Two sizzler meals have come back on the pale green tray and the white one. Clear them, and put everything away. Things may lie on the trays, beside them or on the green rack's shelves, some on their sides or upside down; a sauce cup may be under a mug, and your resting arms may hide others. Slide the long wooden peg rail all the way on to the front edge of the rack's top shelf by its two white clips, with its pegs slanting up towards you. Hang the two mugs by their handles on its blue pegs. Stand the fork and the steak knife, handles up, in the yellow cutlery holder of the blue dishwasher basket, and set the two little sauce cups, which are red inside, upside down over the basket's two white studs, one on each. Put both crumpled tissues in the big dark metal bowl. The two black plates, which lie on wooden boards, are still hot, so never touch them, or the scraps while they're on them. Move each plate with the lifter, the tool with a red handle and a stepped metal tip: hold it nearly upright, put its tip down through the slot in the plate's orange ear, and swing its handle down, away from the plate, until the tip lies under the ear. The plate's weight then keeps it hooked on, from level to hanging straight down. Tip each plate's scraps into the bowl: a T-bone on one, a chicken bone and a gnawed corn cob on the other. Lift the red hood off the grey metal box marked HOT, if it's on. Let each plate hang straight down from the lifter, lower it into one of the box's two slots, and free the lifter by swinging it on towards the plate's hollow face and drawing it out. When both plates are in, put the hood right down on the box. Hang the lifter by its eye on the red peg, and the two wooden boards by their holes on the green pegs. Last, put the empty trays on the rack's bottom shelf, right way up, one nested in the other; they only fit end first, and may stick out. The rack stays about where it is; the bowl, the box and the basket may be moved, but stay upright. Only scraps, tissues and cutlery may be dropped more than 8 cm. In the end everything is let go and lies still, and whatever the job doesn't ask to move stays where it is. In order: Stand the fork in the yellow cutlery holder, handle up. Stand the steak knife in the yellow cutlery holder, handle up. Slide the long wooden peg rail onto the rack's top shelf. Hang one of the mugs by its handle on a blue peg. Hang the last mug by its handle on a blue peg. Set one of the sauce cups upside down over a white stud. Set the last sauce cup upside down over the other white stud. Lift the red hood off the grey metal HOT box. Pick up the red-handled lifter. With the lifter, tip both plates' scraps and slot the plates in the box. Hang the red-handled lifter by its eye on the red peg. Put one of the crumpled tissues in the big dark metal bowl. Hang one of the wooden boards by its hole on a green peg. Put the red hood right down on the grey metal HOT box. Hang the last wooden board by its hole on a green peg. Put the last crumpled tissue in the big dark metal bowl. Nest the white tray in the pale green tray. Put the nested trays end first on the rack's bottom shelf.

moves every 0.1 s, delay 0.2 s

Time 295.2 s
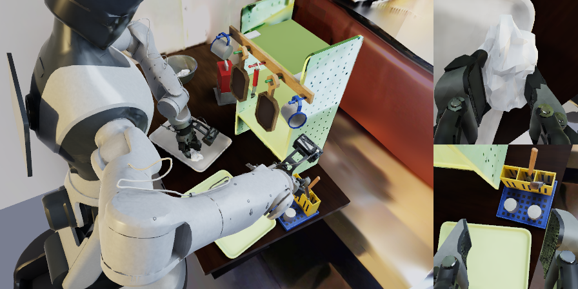C550 R556687385545564563567522429065e474608302 L478749454520597489463497407031e426669526

L496498523500492500490
L495496529500490500490
L494496538500487500490
L496497523500492500490
L496497523500492500490
